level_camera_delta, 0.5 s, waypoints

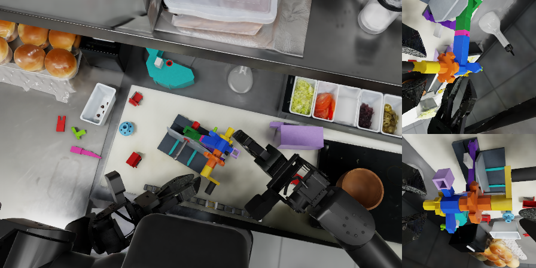R 102 861 202, -50 62 60, -55 -77 33, 29. L -15 874 92, 79 29 54, 49 -82 -29, 35. Camera 1110, 0 97 24, 100 0 0

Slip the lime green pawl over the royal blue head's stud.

R503497497500500500501 L496499497500500500494
